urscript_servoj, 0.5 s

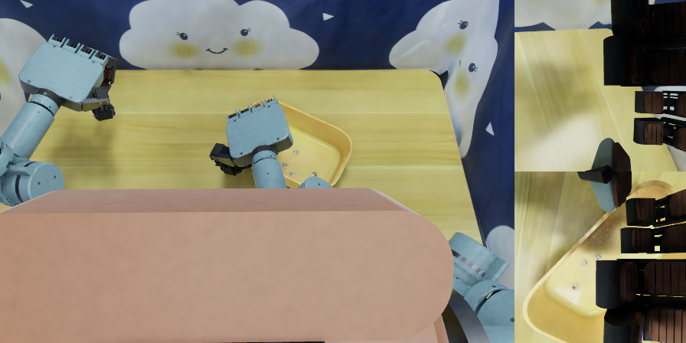R joints 132 -108 -139 -72 -34 59 34, 427 -19 87, -12 -22 -97, -97 23 7, 7, tips -69 -82 98, -69 -100 105, -44 -103 98, -14 -82 62, 5 -92 52. L joints -31 106 -117 120 -13 -88 31, 508 274 167, 2 15 -99, 100 9 4, 21, tips -72 82 101, -70 109 105, -48 122 106, -12 82 60, 8 91 52. Camera 8 -14 846, 44 -2 -90, -1 -100 1
servoj([2.3118, -1.8780, -2.4283, -1.2571, -0.5905, 1.0268, 0.5853]) # right
rq_move(243) # right
set_thumb([-0.069, -0.082, 0.098]) # right
set_index([-0.069, -0.100, 0.105]) # right
set_middle([-0.044, -0.103, 0.098]) # right
set_ring([-0.014, -0.082, 0.062]) # right
set_little([0.005, -0.092, 0.052]) # right
servoj([-0.5454, 1.8470, -2.0422, 2.1022, -0.2307, -1.5287, 0.5344]) # left
rq_move(219) # left
set_thumb([-0.072, 0.082, 0.101]) # left
set_index([-0.070, 0.109, 0.105]) # left
set_middle([-0.048, 0.122, 0.106]) # left
set_ring([-0.012, 0.082, 0.060]) # left
set_little([0.008, 0.091, 0.052]) # left

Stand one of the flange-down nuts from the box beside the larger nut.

servoj([2.3160, -1.8540, -2.4467, -1.2657, -0.5456, 0.9731, 0.5792]) # right
rq_move(245) # right
set_thumb([-0.070, -0.082, 0.098]) # right
set_index([-0.069, -0.101, 0.105]) # right
rq_move(218) # left
set_thumb([-0.072, 0.082, 0.100]) # left
